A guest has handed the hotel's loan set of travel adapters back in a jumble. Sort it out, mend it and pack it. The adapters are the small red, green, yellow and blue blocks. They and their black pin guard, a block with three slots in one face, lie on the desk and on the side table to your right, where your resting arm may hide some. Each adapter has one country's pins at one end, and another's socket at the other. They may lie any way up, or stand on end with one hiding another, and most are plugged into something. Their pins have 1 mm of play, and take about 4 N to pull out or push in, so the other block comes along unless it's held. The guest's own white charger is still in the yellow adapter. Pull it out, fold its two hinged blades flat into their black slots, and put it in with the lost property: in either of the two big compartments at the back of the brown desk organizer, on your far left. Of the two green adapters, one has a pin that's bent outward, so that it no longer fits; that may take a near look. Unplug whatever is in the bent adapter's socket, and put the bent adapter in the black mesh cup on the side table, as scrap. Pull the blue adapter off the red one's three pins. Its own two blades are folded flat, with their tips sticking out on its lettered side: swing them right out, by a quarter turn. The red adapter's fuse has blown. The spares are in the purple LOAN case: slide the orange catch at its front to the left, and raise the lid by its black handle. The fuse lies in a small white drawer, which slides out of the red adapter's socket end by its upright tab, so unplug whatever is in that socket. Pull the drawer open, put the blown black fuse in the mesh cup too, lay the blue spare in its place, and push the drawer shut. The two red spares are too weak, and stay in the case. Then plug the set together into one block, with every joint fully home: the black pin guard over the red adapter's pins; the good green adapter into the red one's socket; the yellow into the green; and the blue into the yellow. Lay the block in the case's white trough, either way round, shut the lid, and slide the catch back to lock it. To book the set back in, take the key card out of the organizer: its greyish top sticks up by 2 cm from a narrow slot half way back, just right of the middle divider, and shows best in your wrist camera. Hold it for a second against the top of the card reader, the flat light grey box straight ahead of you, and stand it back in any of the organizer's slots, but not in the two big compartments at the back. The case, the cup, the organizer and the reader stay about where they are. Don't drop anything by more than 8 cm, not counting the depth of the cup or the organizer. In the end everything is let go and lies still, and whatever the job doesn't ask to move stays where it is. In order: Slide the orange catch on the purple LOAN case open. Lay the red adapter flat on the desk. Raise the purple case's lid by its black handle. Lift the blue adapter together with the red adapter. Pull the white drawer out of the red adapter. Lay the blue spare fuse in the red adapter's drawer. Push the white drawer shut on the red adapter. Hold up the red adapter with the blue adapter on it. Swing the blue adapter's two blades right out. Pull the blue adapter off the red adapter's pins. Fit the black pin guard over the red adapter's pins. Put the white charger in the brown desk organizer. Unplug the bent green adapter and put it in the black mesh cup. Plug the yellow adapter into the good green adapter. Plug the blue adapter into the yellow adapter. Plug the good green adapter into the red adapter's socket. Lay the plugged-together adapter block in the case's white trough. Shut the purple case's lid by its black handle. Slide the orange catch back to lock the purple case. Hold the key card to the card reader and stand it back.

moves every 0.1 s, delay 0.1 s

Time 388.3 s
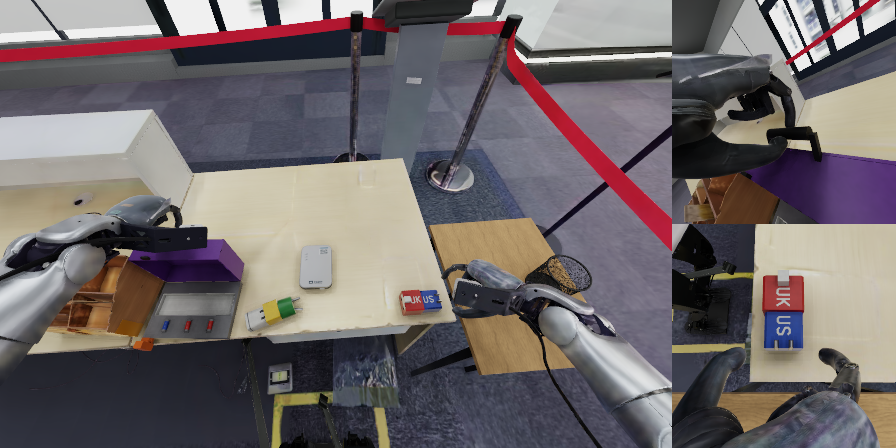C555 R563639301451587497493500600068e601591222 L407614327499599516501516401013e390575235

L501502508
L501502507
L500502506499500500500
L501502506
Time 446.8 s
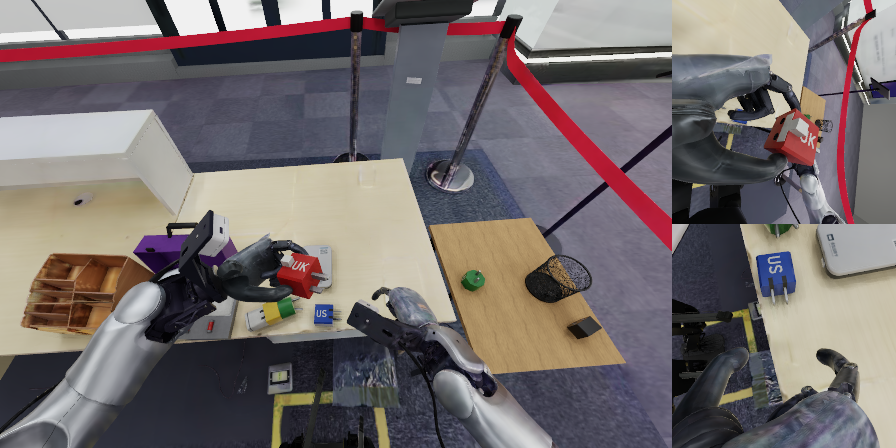C555 R522641289450586511521499598064e579603208 L483587289592493462461476411047e409592225

R524502496500505500500 L502498497494501496490
R524501496500506500500 L501498497494501496490
R531499496501507501500 L501495496492501493490
R538501495500508501500e521495486 L503495496491502493490
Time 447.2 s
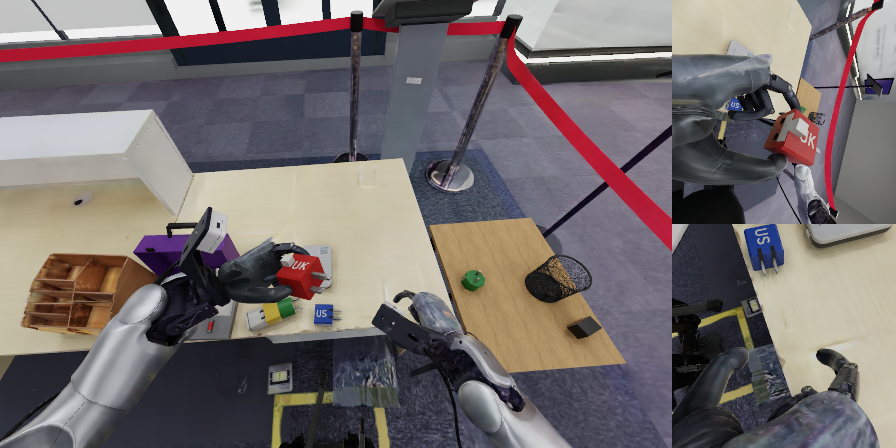C555 R534642288450585516529499596064e585602202 L484585288590481461457471415047e411593223

R524501496500505500500 L502498497494501496490
R524501497500506500500 L502497497494501496490
R531499497501508501500 L502495496492502493490
R538500495501508501500 L503494496491502492490
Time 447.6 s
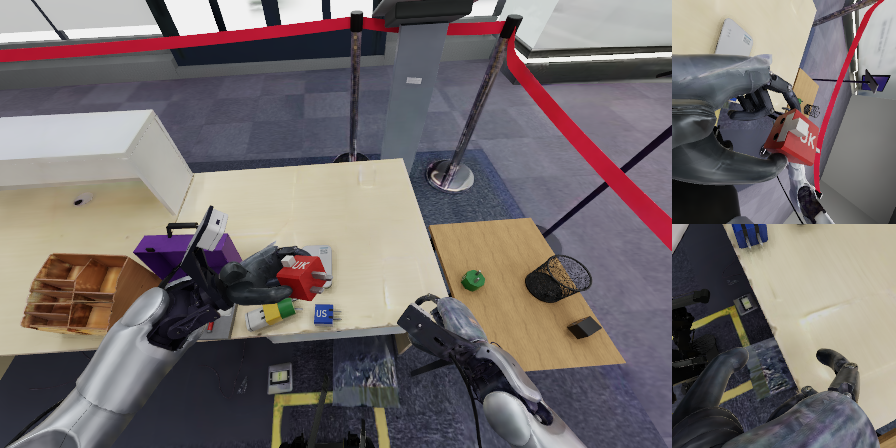C555 R543642287451584521537499593064e590601198 L485583287588472461453467418047e412594222

R523501496500505500500 L502498497494501496490
R524501496500505500500 L502498497494501496490
R531499496501507501500 L502495497492501494490
R538500495500508501500 L503495496491501493490
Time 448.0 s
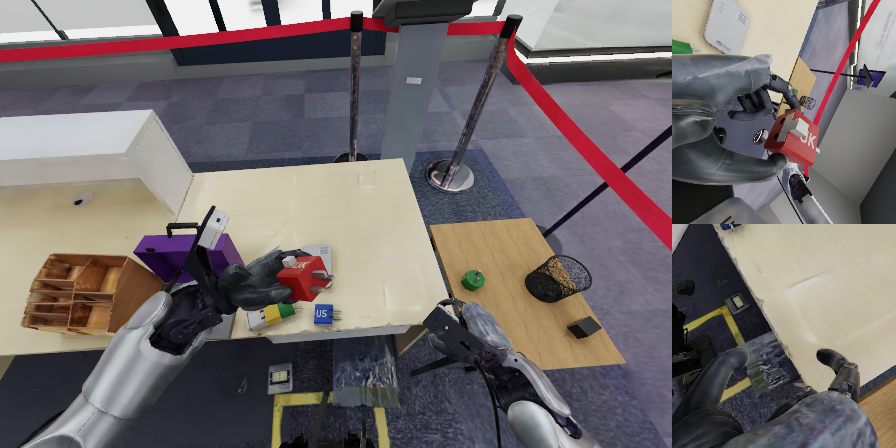C555 R557642285452584527546498589064e595599194 L486581285583459463448462424047e414595221

R523500497500505501500 L502497497494501495490
R524500497501505500500 L502497497494501495490
R531499496501507501500 L502495496492502494490
R538500495500509500500 L502495495491502493490
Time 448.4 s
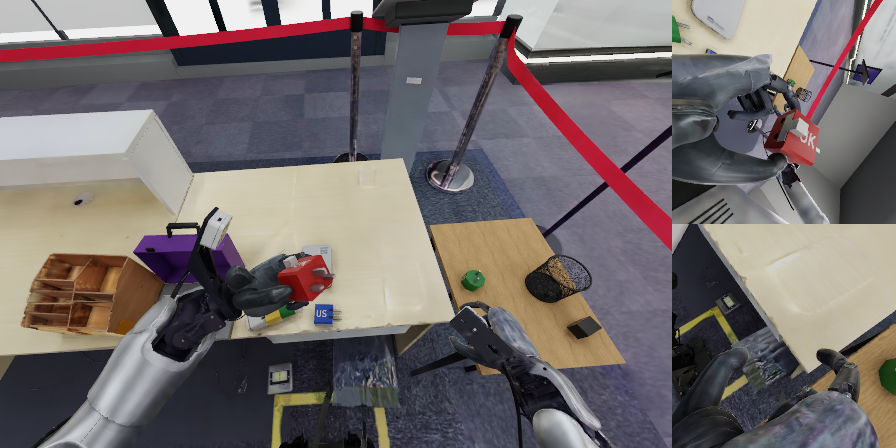C555 R566641284453583531552498585064e598597190 L487580284579450465443460428047e415596219

R523500496500505500500 L501497497495501495490
R523500496500505501500 L502497497494501495490
R531500496501507501500 L502495496492501494490
R538500495501509500500 L503495495491502493490
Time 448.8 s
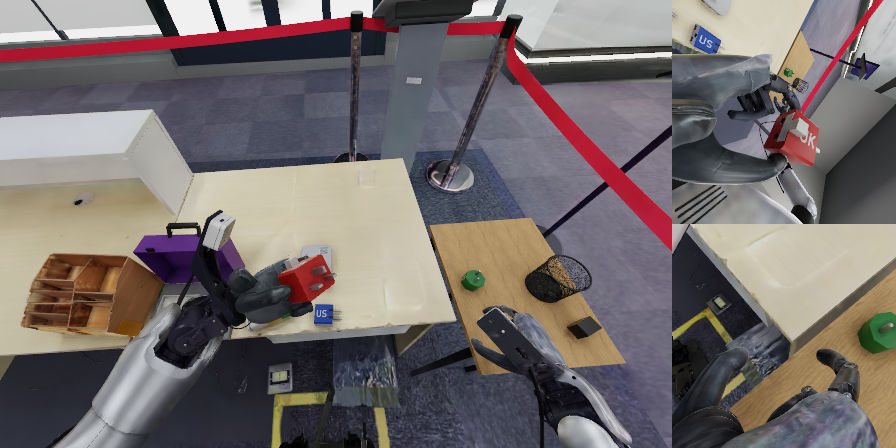C555 R579641283456582536561498579064e601595187 L488577283573439470438457434047e417597217

R523500497500505500500 L502497497494501495490e497500498
R523500497500505501500 L502497497494501496490e497500498
R531500496501507501500 L500495497492501495490
R538500495500509500500 L501495496491502493490
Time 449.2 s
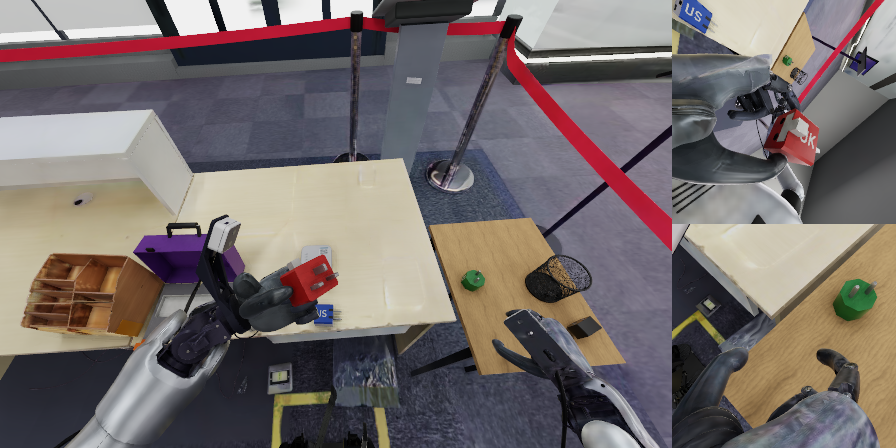C555 R591641281458581541568498573064e604594184 L489576281568431475433456440047e417597216

R524500496500505500500 L502498496495501495490
R524500497501505500500
R532500496501507501500
R538499495500509501500
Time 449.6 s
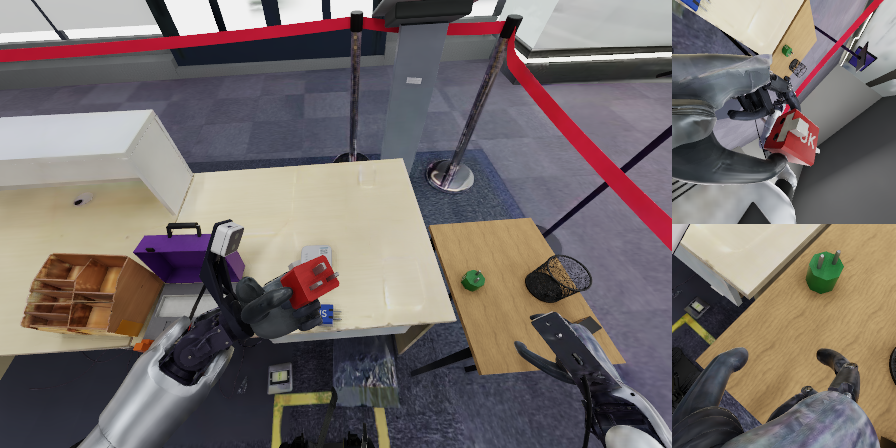C555 R602641280461581545574499567064e606592183 L489575280564427478430457443047e418598214

R523500496500506500500
R523500497501505500500
R531500496501507501500
R538499495500509501500
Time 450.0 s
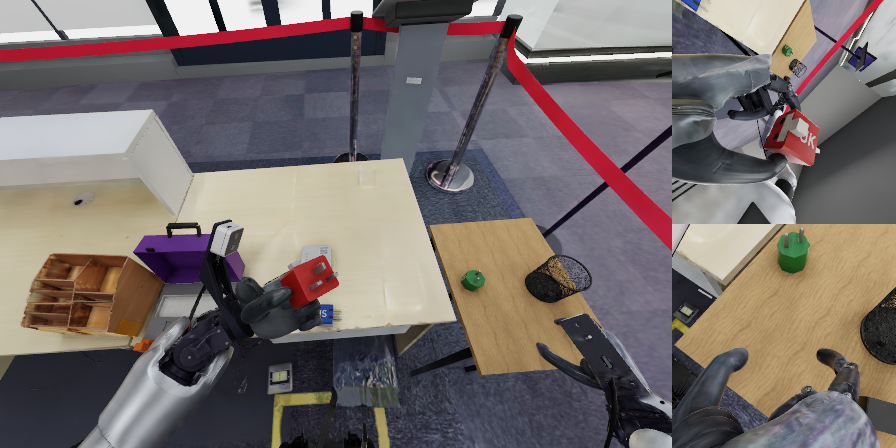C555 R614641278465580549580499560064e607591182 L489575280564427478430457443047e418598214

R523499497500505501500
R523499497501505500500
R532499496501507501500
R535499496501508501500e508495503
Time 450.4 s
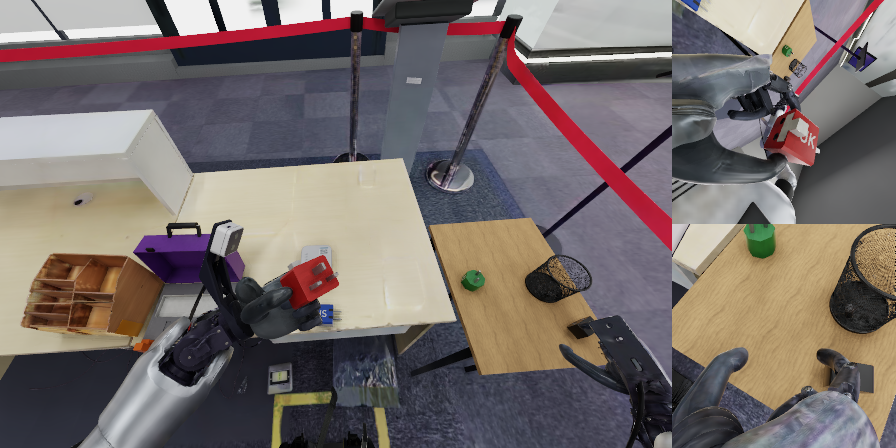C555 R625641277468579552585500553064e609590183 L489575280564427478431457443047e418598214

R523498498501505500500
R518499499500504500500
R519499498500504501500
R519498499501504500500
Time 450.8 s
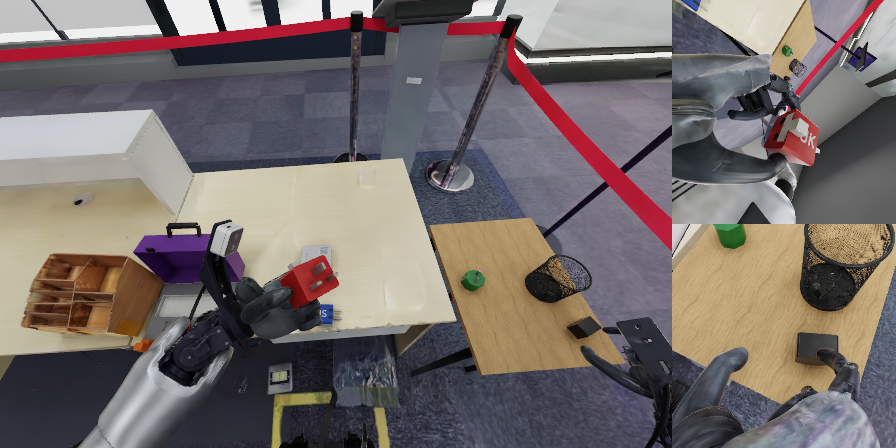C555 R634641276471579554588501547064e611589184 L489575280564427478431457443047e418598214

R515498499501504500500
R512498500501503500500
R510498500501502500500
R508498500
